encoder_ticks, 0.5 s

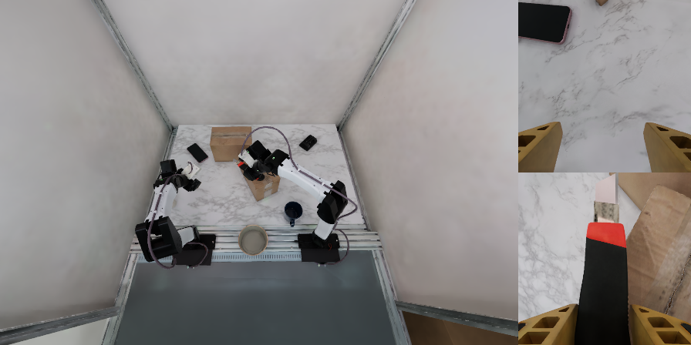R joints 49 101 94 -53 -3 -5, 290 30 203, 31 41 -86, 80 -60 0, 38. L joints 17 70 44 -33 17 49, 299 335 115, 56 -16 -81, -55 -81 -22, 61. Camera -157 1 984, 49 -1 -87, -1 -100 1
2605,3197,3122,1447,2016,1994,38,2239,2845,2548,1675,2239,2610,61

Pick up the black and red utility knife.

2707,3254,3189,1458,2056,2040,0,2251,2896,2666,1479,2235,2761,59
